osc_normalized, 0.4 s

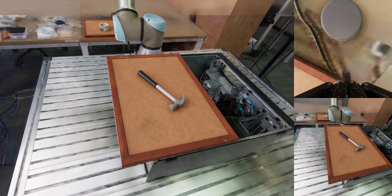R 3 -774 -4, 0 0 -100, -88 -47 0, 1. Camera 301 744 508, -28 -63 -73, -95 29 12

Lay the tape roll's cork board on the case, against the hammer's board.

[-0.006, 0.003, -0.185, 0.000, 0.000, 0.000, 0.99]
